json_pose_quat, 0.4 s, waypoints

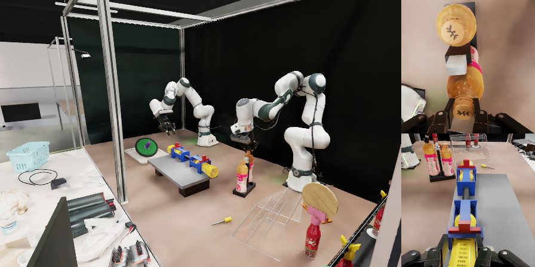R 508 -257 271, -4 79 -61, 100 5 0, 41. L 267 317 249, -33 -11 -94, 27 -96 2, 30. Camera 1284 1222 755, -56 -78 -28, -82 58 0
{"right": {"position": [0.508, -0.257, 0.271], "rotation": [0.321, -0.617, -0.650, -0.306], "gripper": 0.041}, "left": {"position": [0.267, 0.317, 0.249], "rotation": [0.032, 0.975, 0.133, -0.174], "gripper": 0.030}}

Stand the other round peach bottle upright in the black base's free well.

{"right": {"rotation": [0.320, -0.617, -0.650, -0.306]}, "left": {"position": [0.267, 0.324, 0.244], "rotation": [0.023, 0.976, 0.133, -0.171], "gripper": 0.000}}
